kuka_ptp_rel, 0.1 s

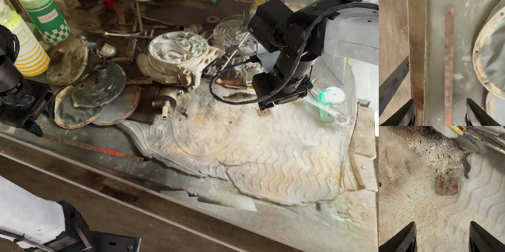R joints 42 124 107 -63 3 15, 350 -26 82, 16 8 -98, 44 -90 1, 46. L joints 30 90 67 -66 -3 -51, 231 477 98, -2 6 -100, 99 -15 -3, 45. Camera -36 69 576, 52 14 -84, 14 -99 -7

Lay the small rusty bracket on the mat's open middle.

R: PTP_REL {A1 -0.02, A2 -0.15, A3 -0.23, A4 0.31, A5 0.09, A6 0.00}
R: GRIP(47.4)
L: PTP_REL {A1 -0.15, A2 -0.16, A3 -0.12, A4 0.02, A5 -0.15, A6 -0.36}
L: GRIP(45.3)
